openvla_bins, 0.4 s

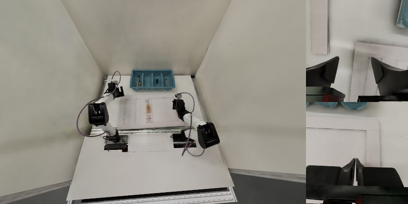R 215 17 1010, -8 -50 86, 100 -7 6, 3. L -362 -74 1048, -10 -21 97, 98 -17 6, 85. Camera 968, 1 -51 -86

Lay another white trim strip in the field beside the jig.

128 128 128 128 128 128 8 63 85 154 144 120 129 255
